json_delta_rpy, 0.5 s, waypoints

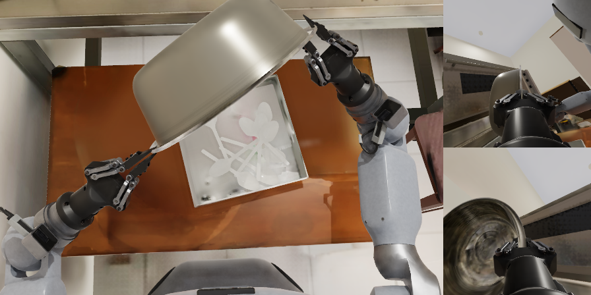R 511 -144 339, 35 61 71, 63 -71 30, 20. L 322 101 300, 40 -79 46, -72 -58 -38, 5. Camera 122 4 1014, 27 -1 -96, -5 -100 0

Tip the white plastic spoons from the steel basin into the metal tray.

{"right": {"position": {"x": 0.2, "y": 4.9, "z": 3.0}, "rotation": {"roll": -0.8, "pitch": 1.3, "yaw": 0.3}, "grip": 0.00}, "left": {"position": {"x": -0.9, "y": 4.1, "z": 5.4}, "rotation": {"roll": -1.2, "pitch": 0.7, "yaw": 0.1}, "grip": 0.00}}
